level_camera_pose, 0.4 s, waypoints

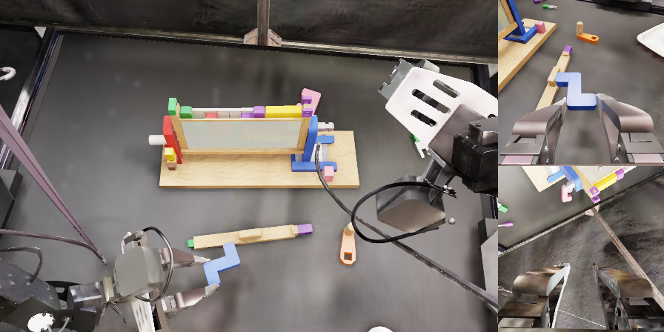R 173 399 288, -16 60 78, -86 -47 18, 27. L -67 638 128, 82 50 28, 32 0 -95, 33. Camera 699, -1 90 43, 100 1 0
R543600322484560578414453518027 L483659282582550528532500405033

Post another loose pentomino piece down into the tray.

L485624292564572526551484416000
